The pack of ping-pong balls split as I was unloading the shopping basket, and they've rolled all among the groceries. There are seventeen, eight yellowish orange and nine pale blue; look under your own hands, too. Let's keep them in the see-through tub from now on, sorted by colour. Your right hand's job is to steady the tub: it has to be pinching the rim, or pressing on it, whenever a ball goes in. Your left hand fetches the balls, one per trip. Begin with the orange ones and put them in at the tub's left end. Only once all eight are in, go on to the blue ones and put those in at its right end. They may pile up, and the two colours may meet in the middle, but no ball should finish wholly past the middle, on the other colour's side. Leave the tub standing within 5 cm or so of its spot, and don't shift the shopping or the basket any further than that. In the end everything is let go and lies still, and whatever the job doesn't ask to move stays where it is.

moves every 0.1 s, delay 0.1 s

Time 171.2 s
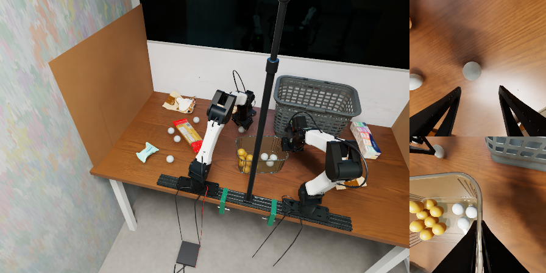C542 R601729477488585551599512503007 L556742534512597522570507429060

R501503498
R500503498
R500503498
R500503498
R501503498 L499506507
R501503498 L497512514
R500503498 L497511512
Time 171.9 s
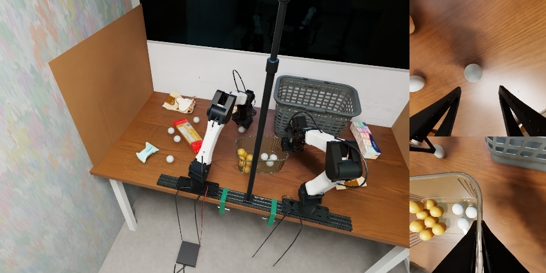C542 R601729477488585551599512503007 L557743536513596523570508429060

R500503498 L497513509
R500503498 L500512508
R500503498 L501509506
R501503498 L500510504
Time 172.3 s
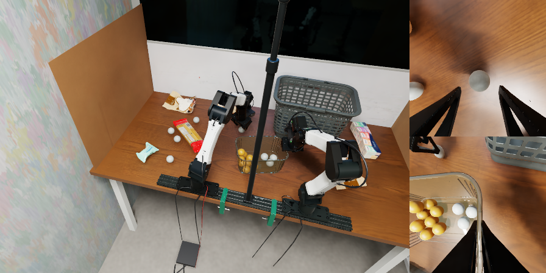C542 R601729477488585551599512503007 L556747539512597523570508429060

R501503498 L500509504
R500503498 L501509504
R500503498 L500507502
R500503498 L501506501
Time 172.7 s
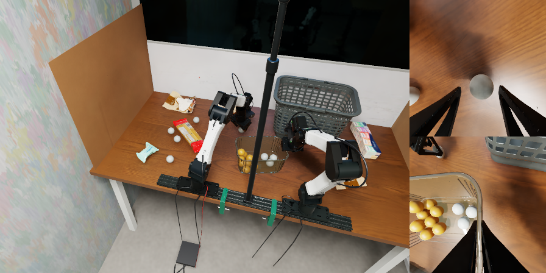C542 R601729477488585551599512503007 L556750540512597523570508429060

R501503498 L501506502
R501503498 L502508502
R500503498 L501507501
R500503498 L500504500
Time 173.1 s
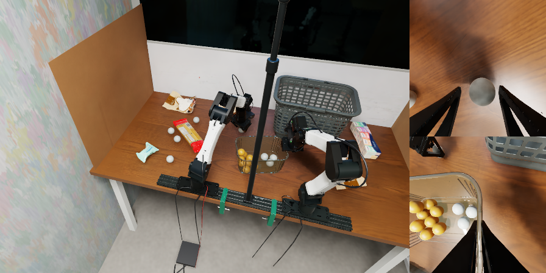C542 R601729477488585551599513503007 L556753541512597523570508429060

R500503498
R501503498
R501503498
R500503498 L501501500499500500494
R500503498 L501501500499500500494
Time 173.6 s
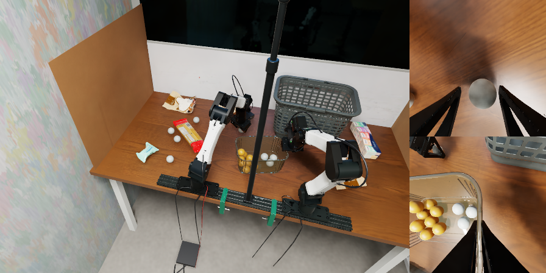C542 R601729477488585551599512503007 L556753541512597523570508429059

R500503498 L500501499499500500488
R501503498 L499502497499500501488
R501503498 L499502497499500501488
R500503498 L499502497499500501488
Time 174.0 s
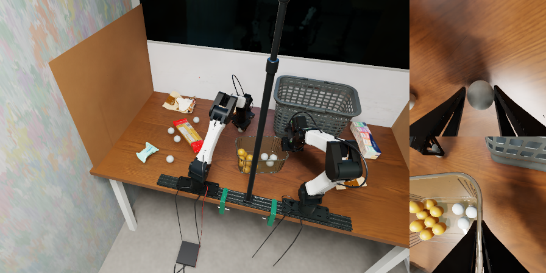C542 R601729477488585551599512503007 L556753542512596523570508429045

R500503498 L499502498499500500488
R500503498 L499502498499500500488
R501503498 L499502498499500500488
R501503498 L500502498499500500494
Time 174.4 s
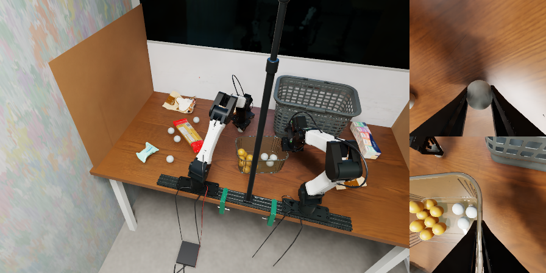C542 R601729477488585551599512503007 L556753542512597523570508429033

R500503498 L500502499499500500494
R500503498 L500502499499500500494
R500503498 L500502499499500500504
R501503498
R501503498
R500503498 L502485494
